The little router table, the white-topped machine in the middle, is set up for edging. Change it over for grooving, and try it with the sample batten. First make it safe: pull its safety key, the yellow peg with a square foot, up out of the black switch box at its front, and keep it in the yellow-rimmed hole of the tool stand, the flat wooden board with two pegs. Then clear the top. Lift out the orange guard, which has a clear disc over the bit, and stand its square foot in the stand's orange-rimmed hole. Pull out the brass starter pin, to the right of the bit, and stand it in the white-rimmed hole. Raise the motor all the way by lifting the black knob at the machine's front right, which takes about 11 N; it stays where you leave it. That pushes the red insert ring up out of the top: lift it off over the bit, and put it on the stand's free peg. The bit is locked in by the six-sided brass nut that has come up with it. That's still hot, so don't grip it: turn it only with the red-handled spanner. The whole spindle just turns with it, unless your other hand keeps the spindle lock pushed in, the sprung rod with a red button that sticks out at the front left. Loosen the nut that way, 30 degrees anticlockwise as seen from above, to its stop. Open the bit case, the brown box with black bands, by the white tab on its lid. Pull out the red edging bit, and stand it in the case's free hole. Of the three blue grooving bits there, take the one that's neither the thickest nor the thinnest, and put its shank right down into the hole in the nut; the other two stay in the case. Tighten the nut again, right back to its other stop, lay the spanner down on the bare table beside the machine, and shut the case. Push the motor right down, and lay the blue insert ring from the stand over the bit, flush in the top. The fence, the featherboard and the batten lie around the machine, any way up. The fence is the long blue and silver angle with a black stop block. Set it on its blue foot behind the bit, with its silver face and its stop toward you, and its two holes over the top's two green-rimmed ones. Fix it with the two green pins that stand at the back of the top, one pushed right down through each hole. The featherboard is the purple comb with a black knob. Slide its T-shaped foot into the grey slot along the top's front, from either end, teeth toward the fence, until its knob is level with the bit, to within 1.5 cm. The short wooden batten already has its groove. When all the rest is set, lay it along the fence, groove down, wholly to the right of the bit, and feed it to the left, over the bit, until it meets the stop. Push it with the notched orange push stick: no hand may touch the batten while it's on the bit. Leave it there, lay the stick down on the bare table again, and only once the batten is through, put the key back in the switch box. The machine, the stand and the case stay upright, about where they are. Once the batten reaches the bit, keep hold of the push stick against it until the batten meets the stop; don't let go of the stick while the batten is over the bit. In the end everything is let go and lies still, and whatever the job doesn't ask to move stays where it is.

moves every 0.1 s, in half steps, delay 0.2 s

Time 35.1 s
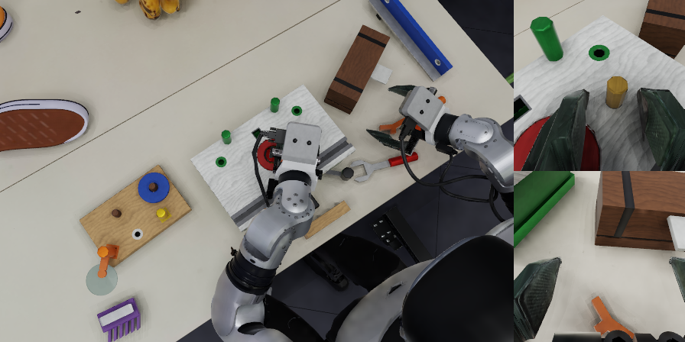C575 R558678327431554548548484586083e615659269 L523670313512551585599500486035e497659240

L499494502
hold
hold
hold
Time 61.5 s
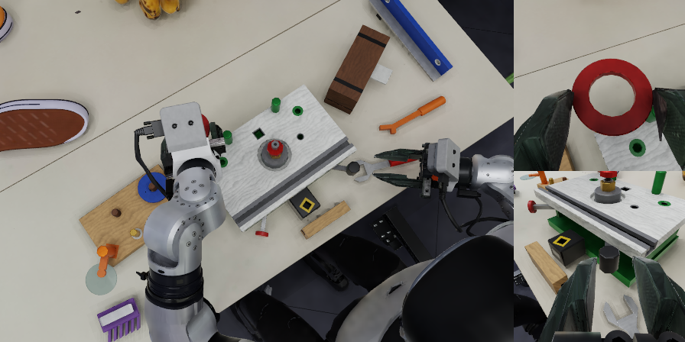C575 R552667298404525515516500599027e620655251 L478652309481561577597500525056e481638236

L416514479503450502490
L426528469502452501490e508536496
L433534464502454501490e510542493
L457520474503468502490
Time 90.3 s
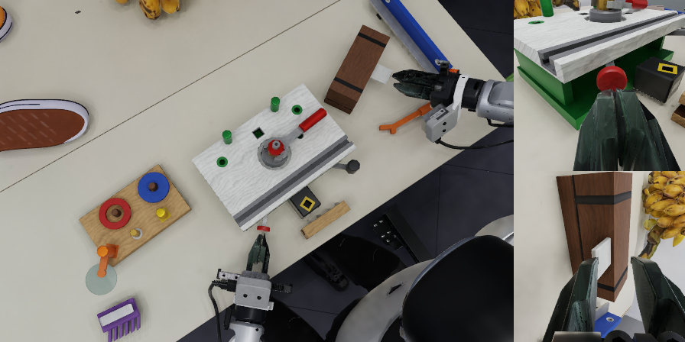C575 R564672338418542539464409522025e615622290 L507677271514509599599498486000e511659183

R519512508507502493500
R515512503502502494500
R513510502 L499496502
R513510499 L499496502
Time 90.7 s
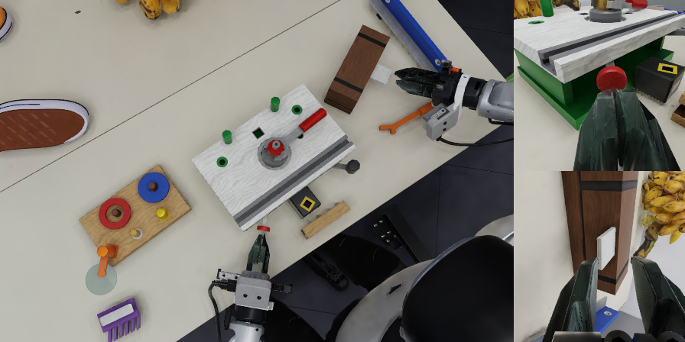C575 R565673339418540541464409518025e615623290 L507677271514509599599498486000e511659183

R513512499
R510510500 L499496502
R510508500 L499496502
R506506499 L499496502
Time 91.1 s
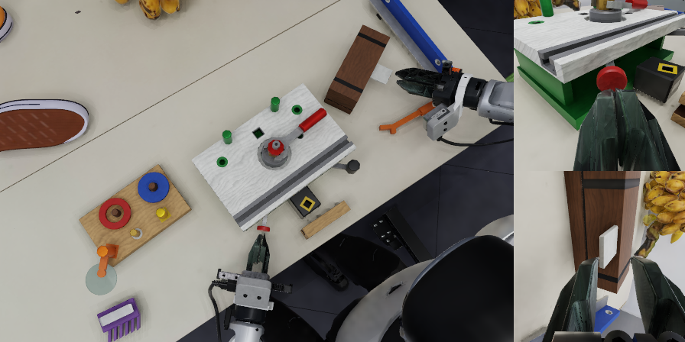C575 R566673339419541541463409519025e615623290 L507677271514509599599498486000e511659183

R503504500
L499496502
hold
hold
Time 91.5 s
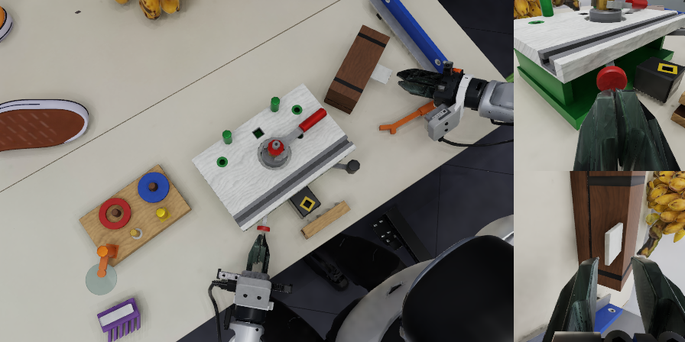C575 R567674339419542541462409519025e615624290 L507677271514509599599498486000e511659183

L499496502
Re515520486
Re527544473
R496488505e531562463 L499496502
R482454524517498507500e522564466
R499480512509500501500e515574466 L500496500
R512498504e509574467
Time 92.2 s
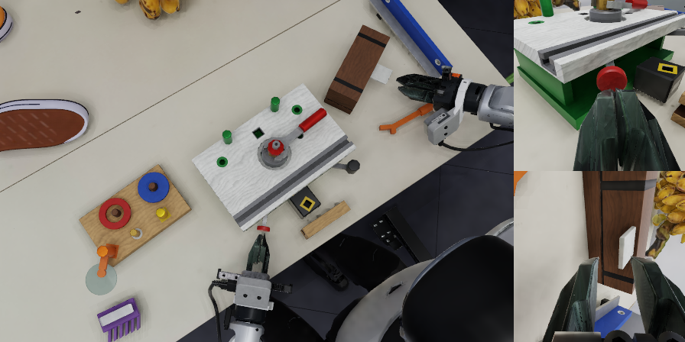C575 R567675339419543540462410520025e618630287 L507677271514509599599498486000e511659183

R520510500497506493500 L499496502
R521512498496506495500 L499496502
R517510497498504496500 L499496502
R510508497 L499496502
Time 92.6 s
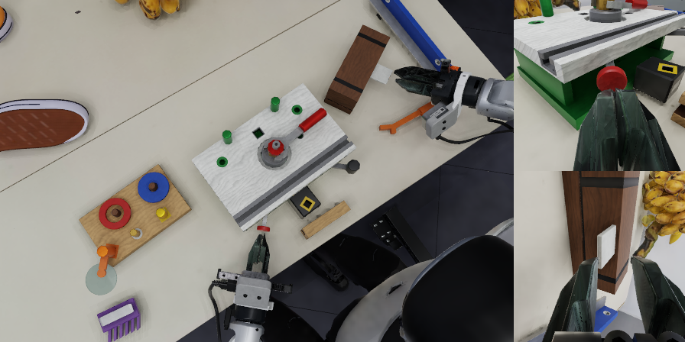C575 R566673340419541541463409518025e619639283 L507677271514509599599498486000e511659183

R508508499
R504504501
L500496500
L500496500
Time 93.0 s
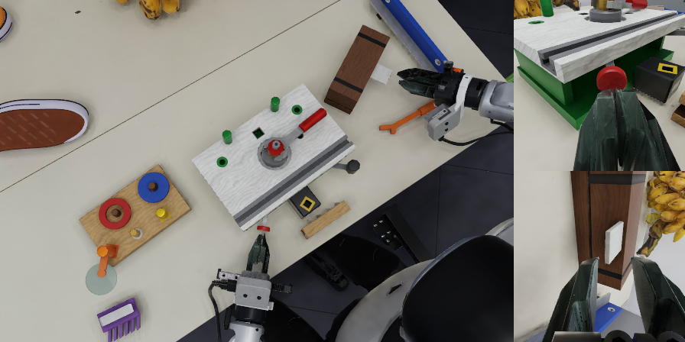C575 R567674340420542542462409519025e620641282 L507677271514509599599498486000e511659183

L499496502
L499496502
L499496502
L499496502
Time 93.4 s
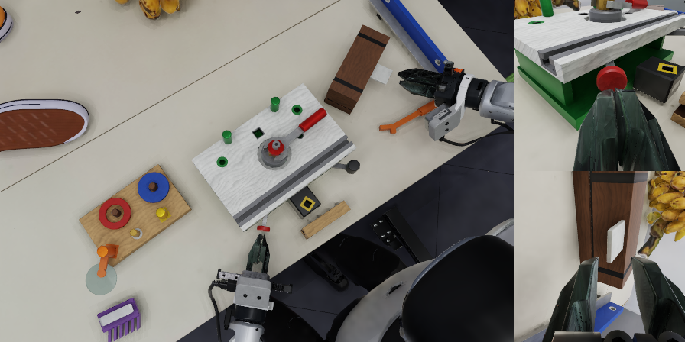C575 R567674340420543542462410519025e619641282 L507677271514509599599498486000e511659183

L499496502
R485508507
R472516514499502502500 L499496502
R464526519
R464532519 L499496502
R471512516494502491500 L500496500
R477490511492502484500
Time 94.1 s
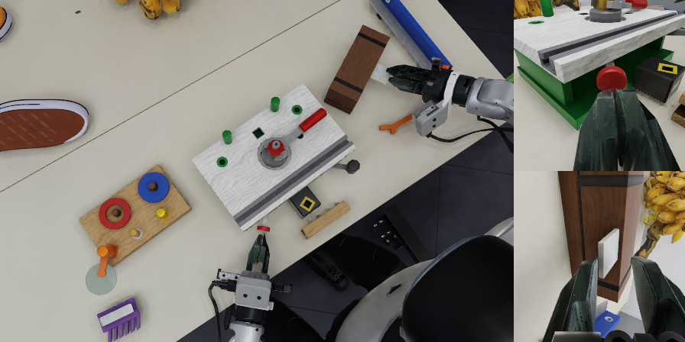C575 R561676343419540542464408519025e617644285 L507677271514509599599498486000e511659183

R479470509490502483500 L499496502
R469460509492500487500 L499496502
R463462513491500489500
R463468513491498489500
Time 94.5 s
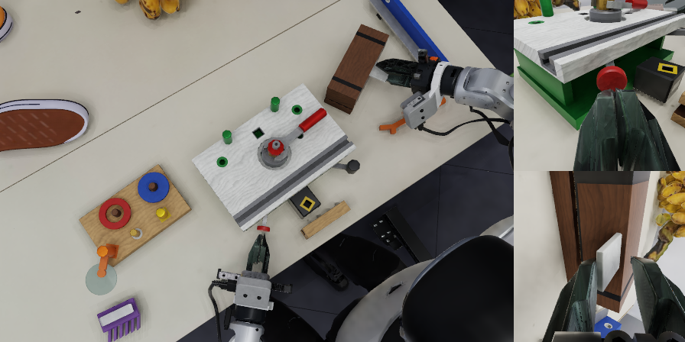C575 R558674345424550541456413523025e614643288 L507677271514509599599498486000e511658183

R462474515489500487500
R464482516489500485500
R464486519490502483500
R464494519487502483500 L499496502
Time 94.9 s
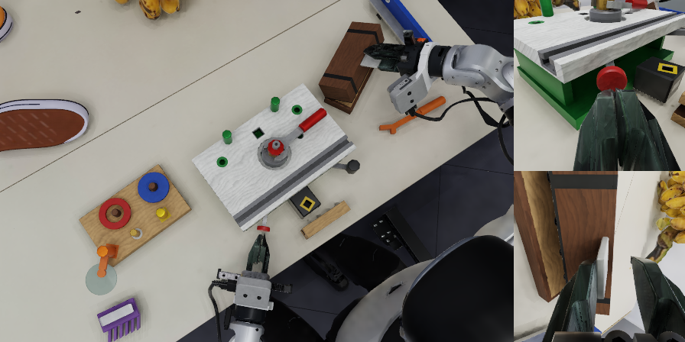C575 R551668348427557538449418525025e610641293 L507677271514509599599498486000e511658183

R463498520489502485500
R462504519489500485500 L499496502
R476506512494500488500
R482512512494500488500 L500496500
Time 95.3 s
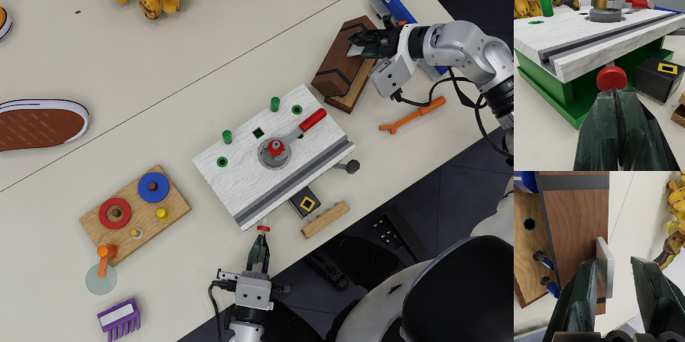C575 R544665352433566535442425530025e602640299 L507677271514509599599498486000e511658183

R481508513494500488500
R475508514494500488500 L499496502
R484506508499500492500 L499496502
R488504506500500493500
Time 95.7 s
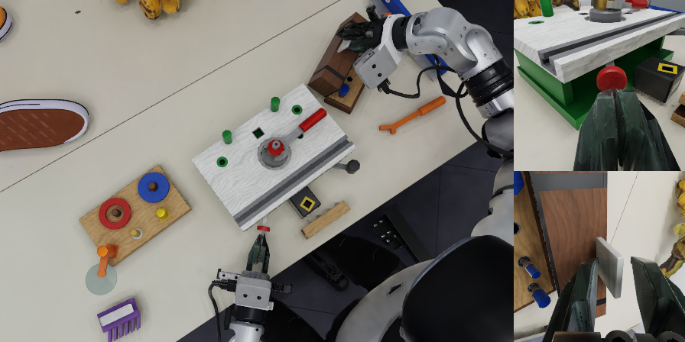C575 R539666354438571532437430534025e595640303 L507677271514509599599498486000e511658183

R486504505500498493500 L499496502
R483502507497498493500 L499496502
R484504508497498493500
R484504508497500493500
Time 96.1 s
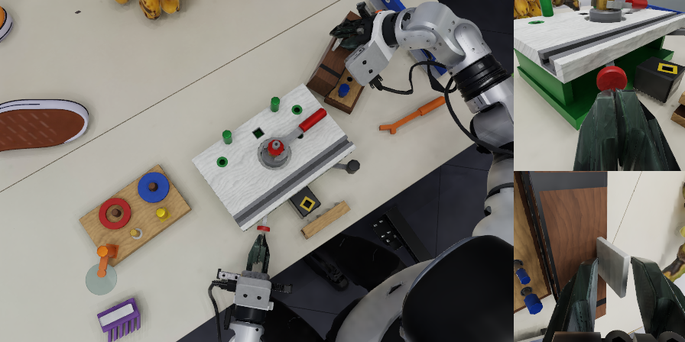C575 R537667355441574531435433535025e590639304 L507677271514509599599498486000e511658183

R487504508
R490502503 L500496500
R494498501 L500496500
R496498499
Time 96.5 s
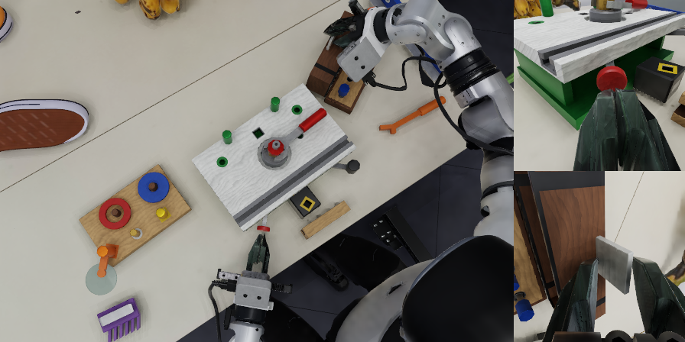C575 R535668357443576530433435537025e586638306 L507677271514509599599498486000e511658183

R496498499 L499496502
R496498499 L499496502
R496498499
R496498499 L500496500
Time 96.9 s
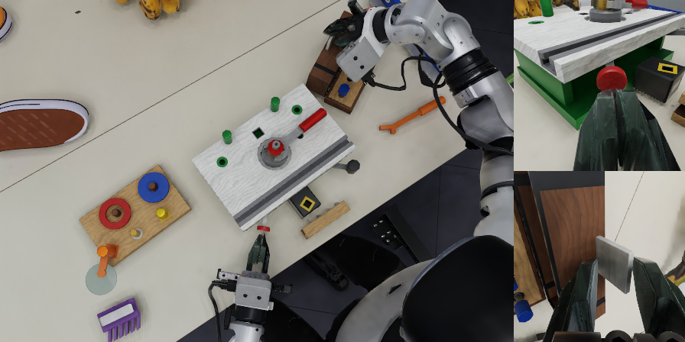C575 R535669357443576530433436537025e586638306 L507677271514509599599498486000e511658183

R496498499
R497498500 L499496502
R497498500
hold
hold
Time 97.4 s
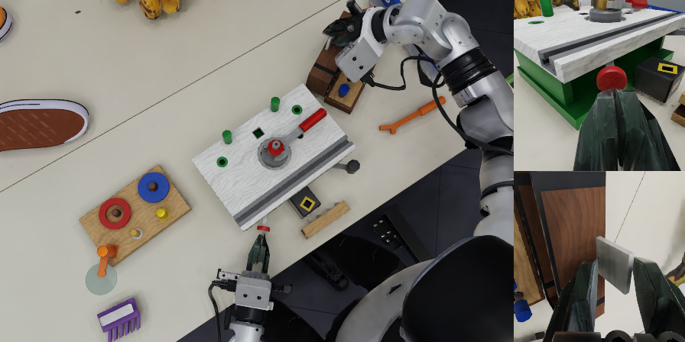C575 R535669357444577530432436536025e586638306 L507677271514509599599498486000e511658183

hold
R513478492 L500496500
R528458486
R518452461487504511509 L499496502
R502456447477512518509 L499496502
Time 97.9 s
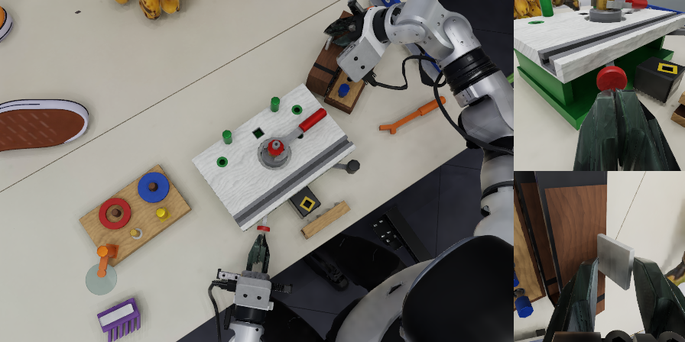C575 R536667356444577530431437535025e587638305 L507677271514509599599498486000e511658183

R485466439470516525506
R477472439467520525500
R476478441465520524500
R478480442466522523500
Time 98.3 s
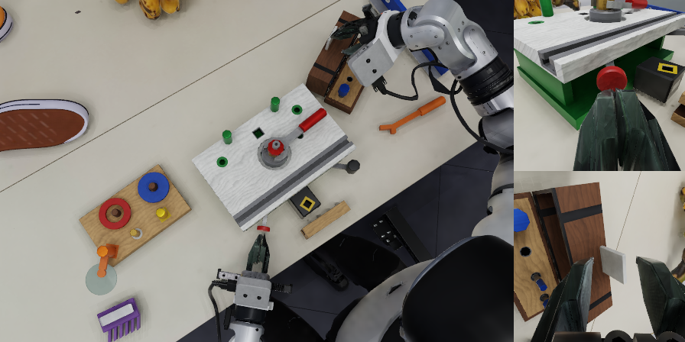C575 R537662348439576524440436548033e594639303 L507677271514509599599498486000e511658183

R478484442465522521500
R476488441464520523500 L500496500
R478488442464520523500
R479488443465520521500 L499496502
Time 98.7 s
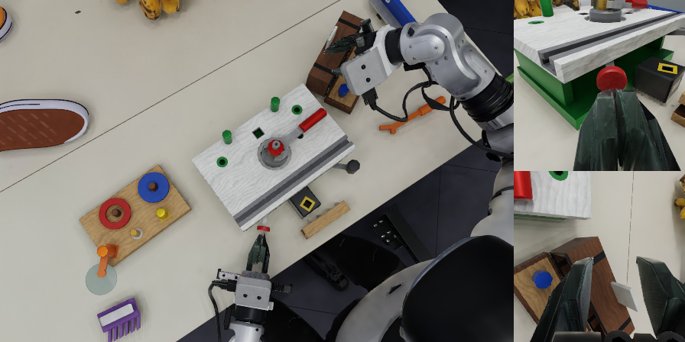C575 R532659338432572518455441567033e596642302 L507677271514509599599498486000e511658183

R478488445465522521500 L499496502
R481490444465522521500
R481492444465522521500
R483490445466522520500
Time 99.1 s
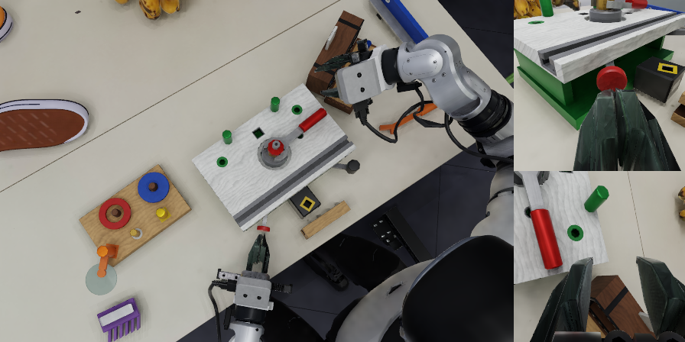C575 R527656328425565512471452583033e596646300 L507677271515509599599498486000e511658183

R483492445464522519500
R484494447464522519500
R484494447464522519500
R484494447465522517500
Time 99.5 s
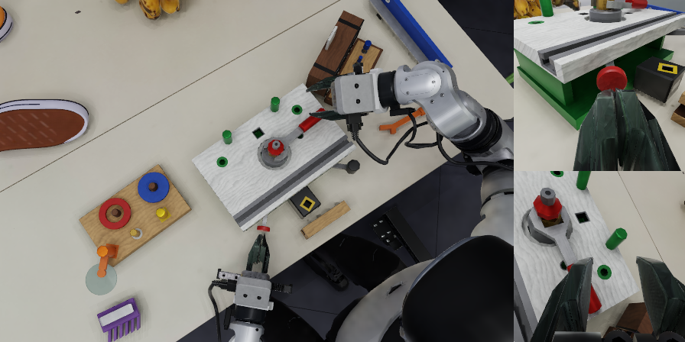C575 R523654318418557509487468594033e591651299 L507677271515509599599498486000e511658183

R484494447465522517500
R485500449466518520500
R493502465476514510500
R484512474482512504500e508496503
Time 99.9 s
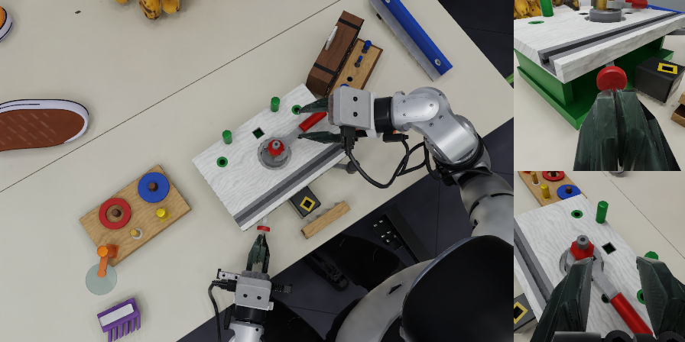C575 R519652309412547508502487599033e584657297 L507677271515509599599498486000e511658183

R473518466482506502500e494502498
R474520461480500503500
R477520484490500500500 L499496502
R482528494
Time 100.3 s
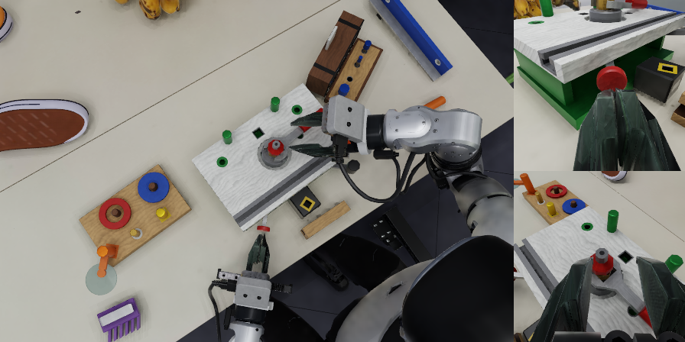C575 R515653305410543510510497599033e582659295 L507677271515509599599498486000e511658183

R480530498e528496503
R487522501e529492504
R488520496
R487518491
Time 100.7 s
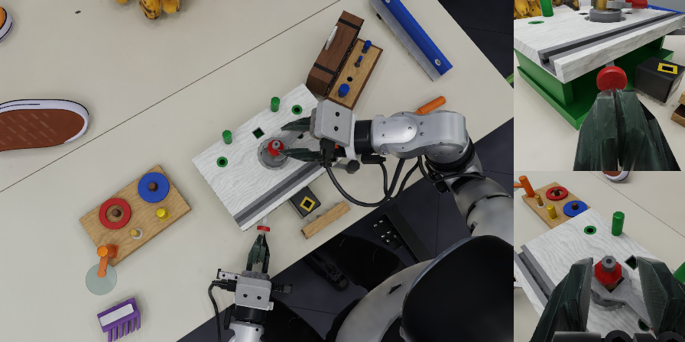C575 R512656305411544511511497599033e582659295 L507677271515509599599498486000e511658183

R490520497
R489520502
R487520501e510498500
R490518500e512498501 L500496500
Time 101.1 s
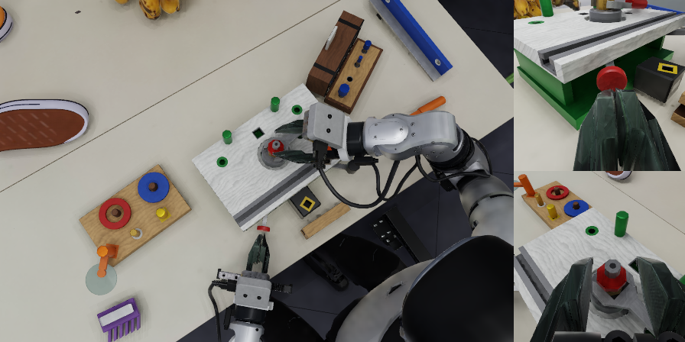C575 R510658304411544509510499600033e584658296 L507677271515509599599498486000e511658183

R494514498
R497508493 L499496502
R501506496 L499496502
R501504498
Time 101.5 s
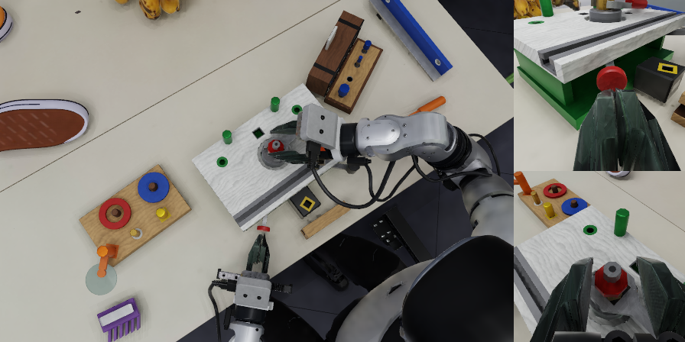C575 R508660304411544510510499599033e584658296 L507677271515509599599498486000e511658183

R502506497 L500496500
R502506497
R501504498 L499496502
hold
hold
